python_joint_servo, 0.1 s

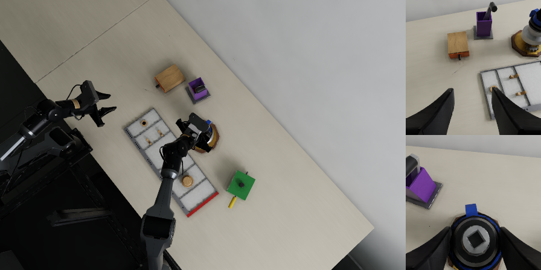R joints 43 121 -94 -37 37 56, 447 11 146, 63 11 -77, 17 -99 0, 55. L joints 10 44 -31 -25 39 36, 229 284 227, 73 -14 -67, -20 -98 -1, 45. Camera 278 -204 1387, 12 16 -98, 79 -61 0
right.servo_j([0.749, 2.112, -1.636, -0.640, 0.646, 0.975])
right.gripper.move(0.055)
left.servo_j([0.170, 0.765, -0.537, -0.437, 0.686, 0.621])
left.gripper.move(0.045)

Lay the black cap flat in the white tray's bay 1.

right.gripper.move(0.049)
left.gripper.move(0.046)
